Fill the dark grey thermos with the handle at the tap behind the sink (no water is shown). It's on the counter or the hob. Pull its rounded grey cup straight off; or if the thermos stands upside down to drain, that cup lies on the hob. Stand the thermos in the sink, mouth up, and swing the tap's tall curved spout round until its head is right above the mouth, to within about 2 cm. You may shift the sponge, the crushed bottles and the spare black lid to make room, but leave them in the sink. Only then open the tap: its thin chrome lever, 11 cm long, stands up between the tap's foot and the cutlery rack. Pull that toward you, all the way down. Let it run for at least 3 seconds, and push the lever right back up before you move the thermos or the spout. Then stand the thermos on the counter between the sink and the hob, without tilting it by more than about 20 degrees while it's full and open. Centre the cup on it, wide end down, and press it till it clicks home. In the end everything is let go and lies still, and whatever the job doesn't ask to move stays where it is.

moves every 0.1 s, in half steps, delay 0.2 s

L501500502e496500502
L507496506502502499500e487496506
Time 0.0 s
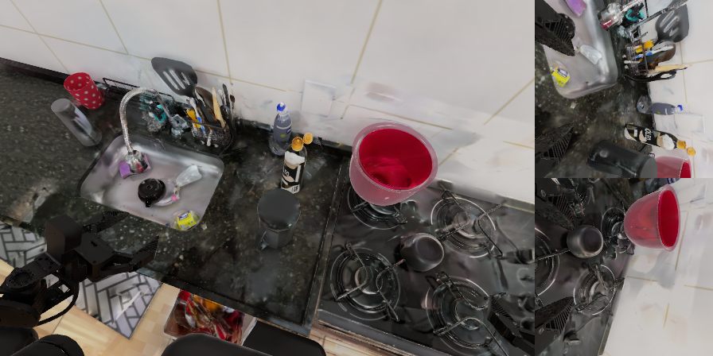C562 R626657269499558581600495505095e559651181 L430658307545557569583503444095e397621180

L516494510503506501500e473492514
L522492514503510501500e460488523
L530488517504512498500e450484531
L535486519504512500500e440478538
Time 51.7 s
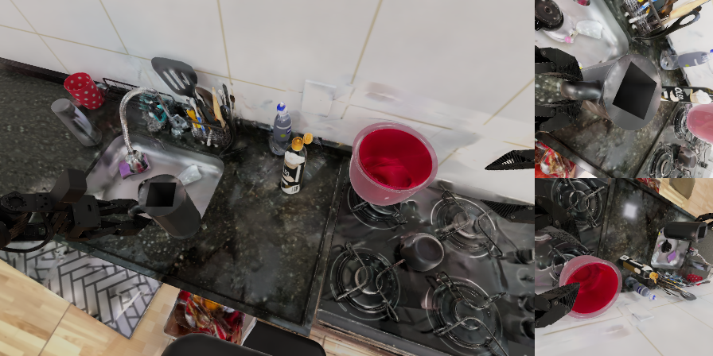C562 R596614308444573539527471592059e616589201 L425663311560574528545497411024e361588215

L468502501499494498490
L469502499499494498490
L467504500498492501490
L471502500498494501490
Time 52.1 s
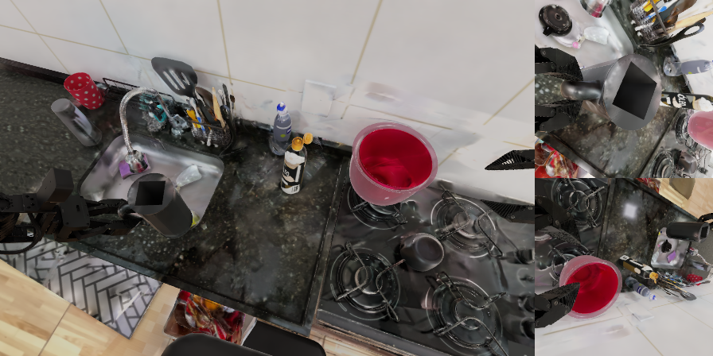C562 R596614308444573539527471592059e616589201 L419663311560574530548497413024e361588213

L471502500500494500490
L470502501499494498490
L467504500497494499490
L468502501498492501490
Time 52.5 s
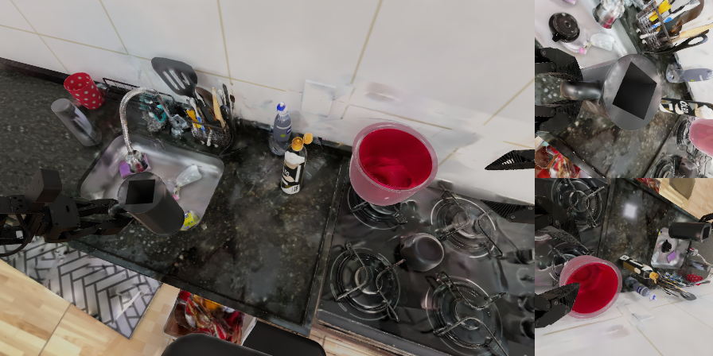C562 R596614308444573539527471592059e616589201 L413663312558574533552497414024e362588210

L470502501500492500490
L470502501499494498490
L467504500497494499490
L471504500498494501490
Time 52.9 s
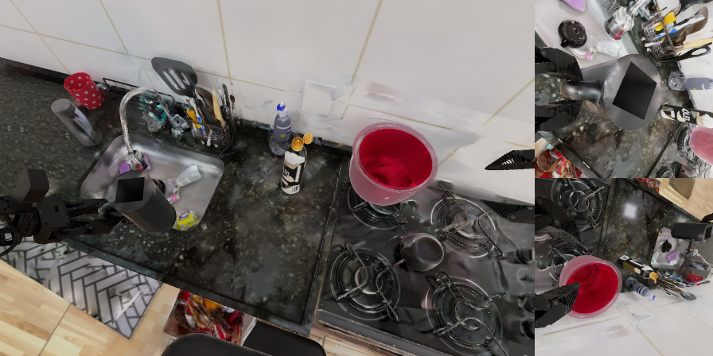C562 R596614308444573539527471592059e616589201 L407663312557574535555497416024e362588209

L471502500500494500490
L470502501499494498490
L468502501499492498490
L469502503500492500490
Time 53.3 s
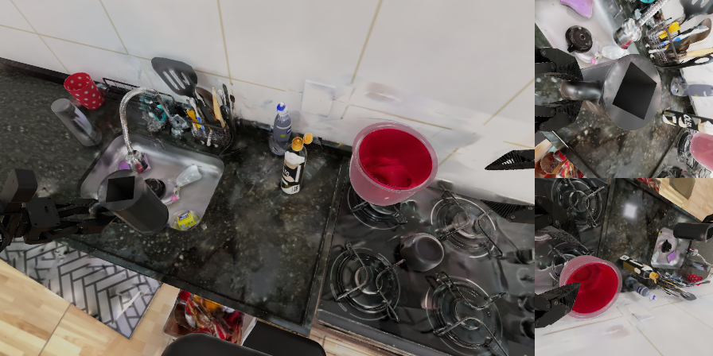C562 R596614308444573539527471592059e616589201 L401663313556575537558497418024e363588208

L470500502500492500490
L469500503499494498490
L469500503499494498490
L471500504500494500490
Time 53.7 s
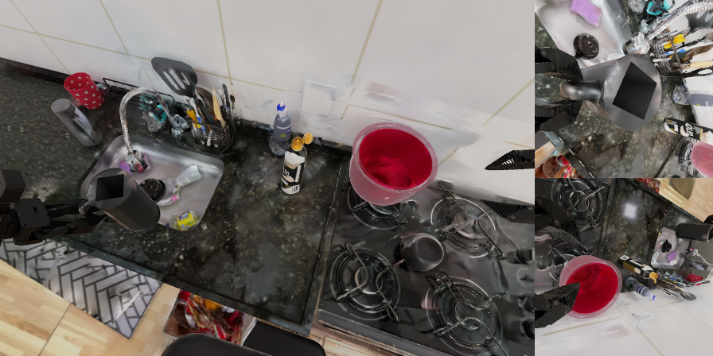C562 R596614308444573539527471592059e616589201 L396663313554575539561497421024e363588207

L476500506500492500490
L474502510499492498490
L470502511499490498490
L472502511499492498490
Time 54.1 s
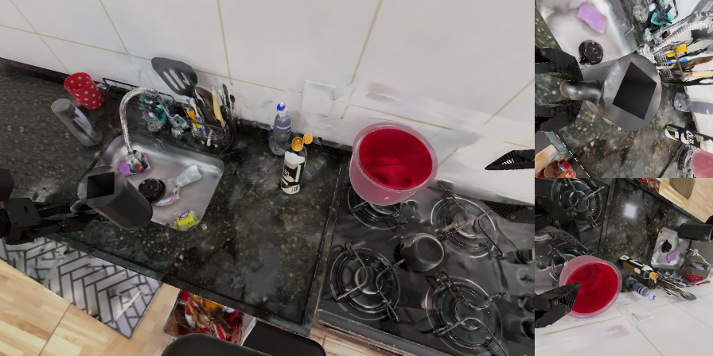C562 R596614308444573539527471592059e616589201 L391663315552575541564497423024e363588207

L474502512499492498490
L473500512499492498490
L473500512500490500490
L474502510500492500490
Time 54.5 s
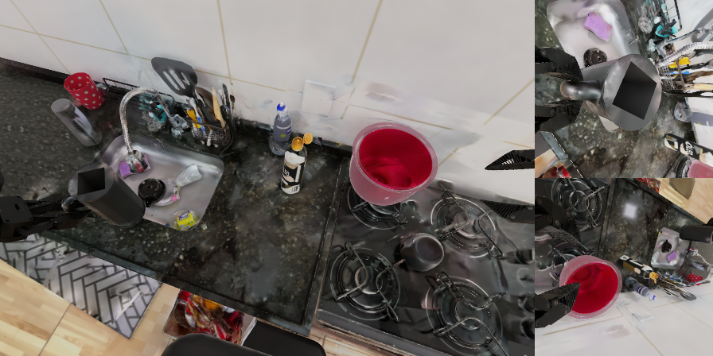C562 R596614308444573539527471592059e616589201 L385663317550575544568497427024e363589208

L478502514499492498490
L480502518499490498490
L480502520499490498490
L478502519499490498490
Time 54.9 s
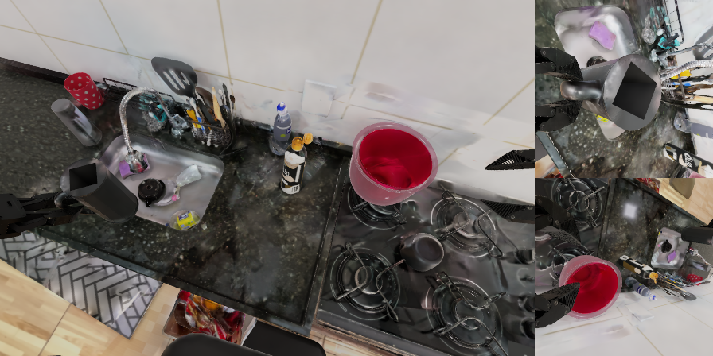C562 R596614308444573539527471592059e616589201 L379664320547575547573497432024e362589209

L478502519500490500490
L478504519498490501490
L479504521499490498490
L480502520499490498490
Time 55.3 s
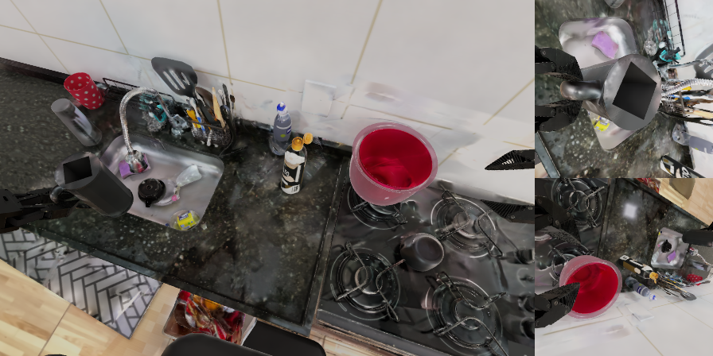C562 R596614308444573539527471592059e616589201 L375664324544575550577497436024e362590212

L482504519499490498490
L485504520499490498490
L484504523500490500490
L484504523500490500490
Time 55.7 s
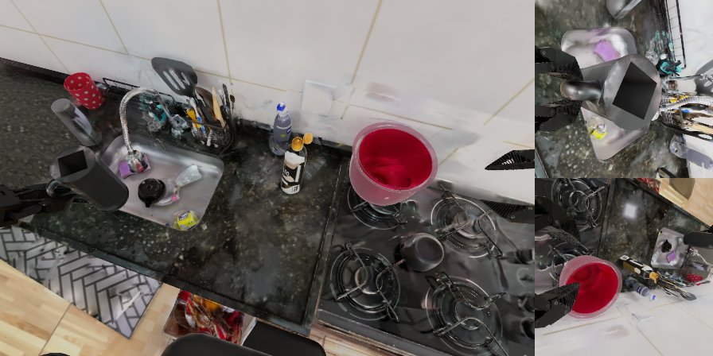C562 R596614308444573539527471592059e616589201 L372664328541575552581497441024e361591214

L484504523499490498490
L484504523499490498490
L484504523499490498490
L486504522499492498490
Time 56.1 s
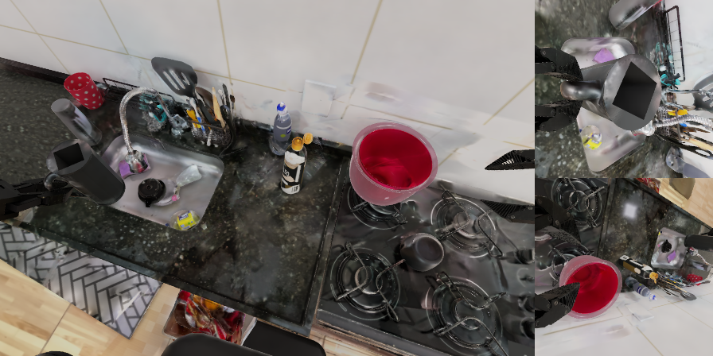C562 R596614308444573539527471592059e616589201 L368664334537574556585497447024e361592218

L485510520497492499490
L487516519497490499490
L487518519499490498490
L487516519499492498490
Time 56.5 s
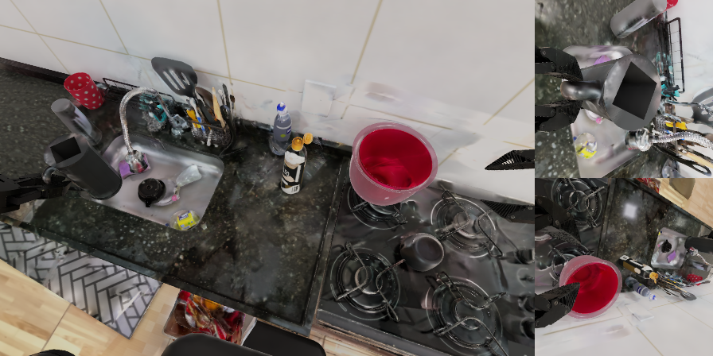C562 R596614308444573539527471592059e616589201 L364666338534575557588497452024e360592222

L486516522500492500490
L487516524500492500490
L489516518499492498490
L493520510
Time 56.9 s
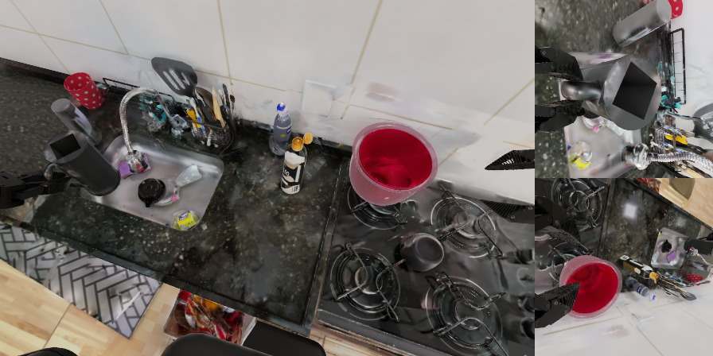C562 R596614308444573539527471592059e616589201 L361669342530575559590497457024e360593225

L499528503
L500532500
L500532500
L501532502
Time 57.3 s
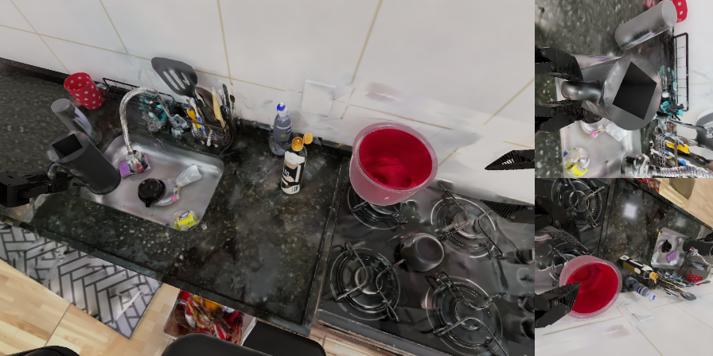C562 R596614308444573539527471592059e616589201 L360673344529575560591497459024e360595228

L500534500
L500526500
L500526500
L503528501
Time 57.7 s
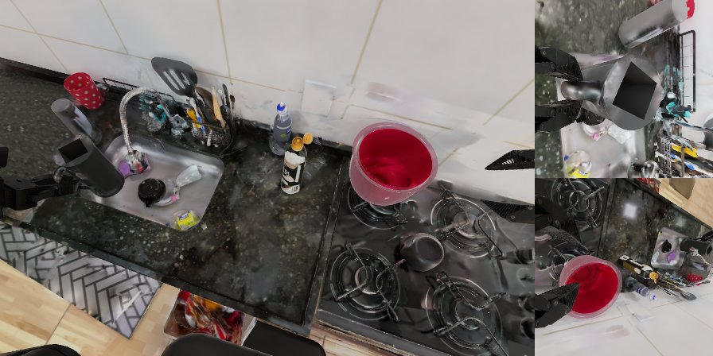C562 R596614308444573539527471592059e616589201 L360679344529575560591497459024e360596230

L501532497
L501532497
L500532500
L502532499
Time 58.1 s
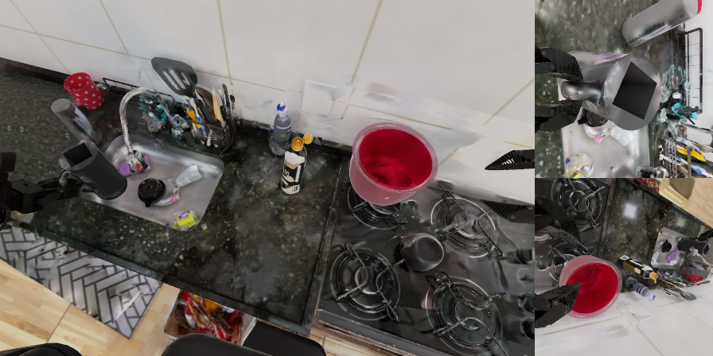C562 R596614308444573539527471592059e616589201 L360684344529575560591497459024e360597231

L499526498
L500526500
L501528502
L502532499
